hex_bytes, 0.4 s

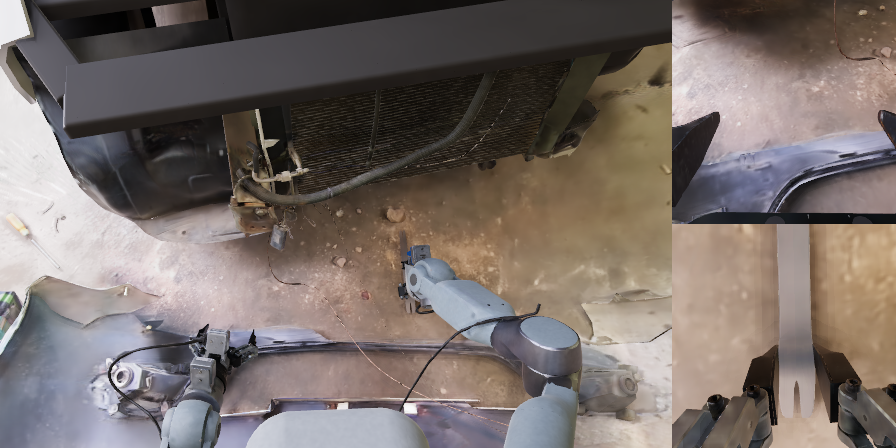R 203 1447 548, -3 97 24, 100 1 9, 24. L -231 1242 392, 8 58 81, 99 3 -11, 101. Camera 1472, 0 88 47, 100 0 0

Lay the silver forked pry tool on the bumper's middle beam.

80D8057FF7FC7FC7F2FFF800800800800800800000
